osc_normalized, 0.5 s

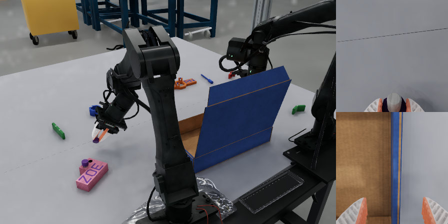R 206 -171 111, 2 -1 -100, -4 -100 1, 45. L 399 326 48, 24 57 -79, -13 -78 -61, 19. Camera -404 589 625, 71 -48 -51, -56 -83 0

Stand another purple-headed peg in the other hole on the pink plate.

[0.000, 0.000, 0.000, 0.000, 0.000, 0.000, 0.00, 0.002, 0.004, -0.005, -0.005, 0.475, -0.312, 0.85]
